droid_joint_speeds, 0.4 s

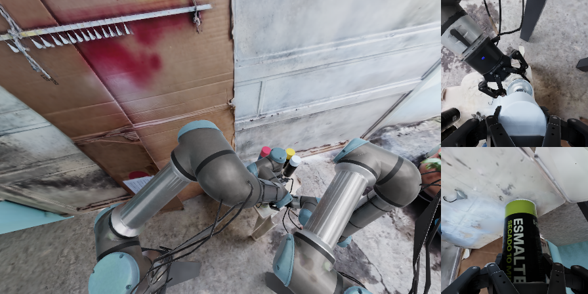R joints 55 -7 117 -171 -37 -120, 444 -194 122, 22 82 -53, -95 30 7, 67. L joints 34 -32 88 -144 -94 -83, 473 -186 253, -8 -1 -100, -47 88 3, 66. Camera 72 -10 1213, 56 12 -82, 11 -99 -7

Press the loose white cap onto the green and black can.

[0.00, 0.01, 0.00, -0.01, 0.00, 0.00, 0.69, 0.00, 0.00, 0.00, -0.01, 0.00, 0.00, 0.71]
